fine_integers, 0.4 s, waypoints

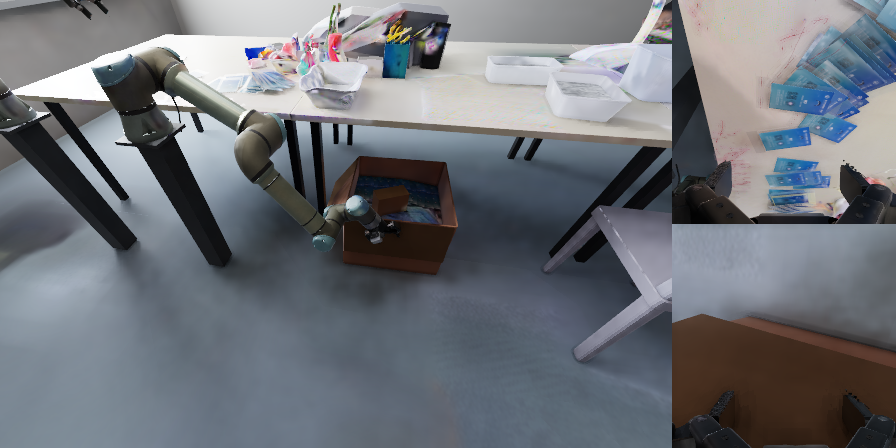R 85 -1187 -473, 28 -48 -83, -10 85 -52, 87. L 416 93 274, 3 -57 -82, 100 6 0, 87. Camera -739 -1131 450, 68 15 -72, 20 -98 -2
8499,-118746,-47252,-2518,27818,-7655,8744,41604,9347,27426,18099,19204,-5768,8742

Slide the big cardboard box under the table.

10049,-118776,-46504,-2648,27724,-7671,8756,41582,9360,27414,18082,19200,-5771,8732
